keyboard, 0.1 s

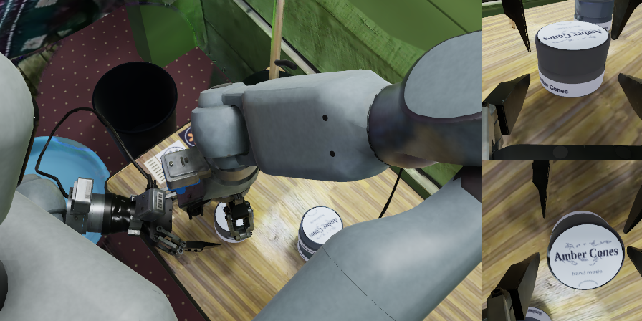R -13 914 357, 0 100 0, -28 0 96, 79. L -39 939 357, 96 27 2, 3 0 -100, 79. Camera 960, 0 89 45, 100 0 0

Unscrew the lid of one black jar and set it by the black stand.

R> x1 L> d4 f1 x1
